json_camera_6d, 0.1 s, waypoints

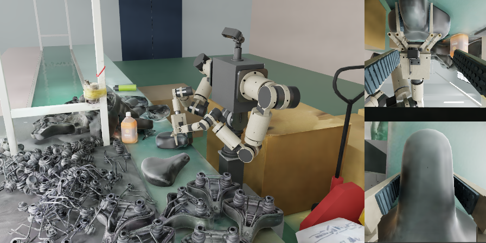R 1 134 2045, 15 99 -1, -92 14 -38, 63. L -3 49 1951, -36 10 93, -91 16 -37, 75. Camera 884, 0 -94 -34
{"right": {"position": [0.001, 0.134, 2.045], "rotation": [0.370, -0.071, -0.926, -0.916, 0.138, -0.377], "gripper": 0.063}, "left": {"position": [-0.003, 0.049, 1.951], "rotation": [0.184, 0.982, -0.033, -0.915, 0.159, -0.371], "gripper": 0.075}}

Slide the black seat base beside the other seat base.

{"right": {"position": [-0.002, 0.129, 2.049], "rotation": [0.419, -0.035, -0.907, -0.895, 0.150, -0.420], "gripper": 0.023}, "left": {"position": [-0.003, 0.049, 1.950], "rotation": [0.171, 0.985, -0.036, -0.917, 0.146, -0.371], "gripper": 0.076}}
